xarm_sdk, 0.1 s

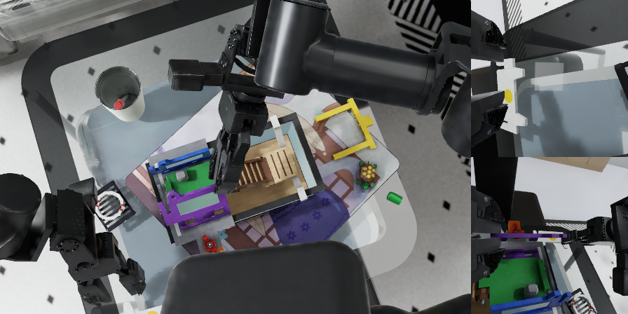R 294 -13 219, -57 49 -66, 75 0 -66, 6. L 183 224 61, -50 -1 -87, -6 -100 5, 38. Camera 130 16 1174, 20 -7 -98, -33 -94 0
right.set_servo_cartesian([293.7, -13.3, 218.7, -134.9, -21.7, 69.4])
right.set_gripper_position(62)
left.set_servo_cartesian([183.0, 223.7, 61.1, 176.8, 29.6, -5.2])
left.set_gripper_position(392)

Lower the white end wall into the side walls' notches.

right.set_servo_cartesian([293.7, -13.2, 218.7, -134.9, -21.6, 69.4])
right.set_gripper_position(0)
left.set_servo_cartesian([180.6, 226.3, 53.0, 178.5, 29.6, -3.4])
left.set_gripper_position(400)
